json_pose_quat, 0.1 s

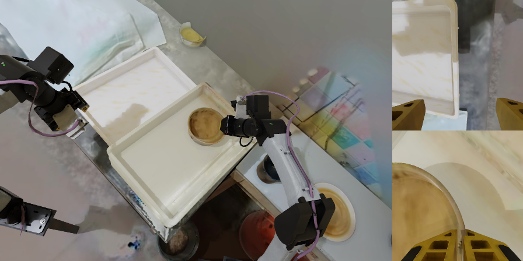R 451 -166 162, 36 40 -84, 30 -90 -30, 4. L 288 305 213, 20 -18 -96, -82 50 -27, 62. Camera 0 1 884, 48 -8 -87, 23 -95 22
{"right": {"position": [0.451, -0.166, 0.162], "rotation": [0.184, -0.952, -0.119, -0.214], "gripper": 0.004}, "left": {"position": [0.288, 0.305, 0.213], "rotation": [0.044, -0.480, 0.866, -0.130], "gripper": 0.062}}

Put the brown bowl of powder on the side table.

{"right": {"position": [0.436, -0.176, 0.209], "rotation": [0.189, -0.957, -0.109, -0.191], "gripper": 0.000}}
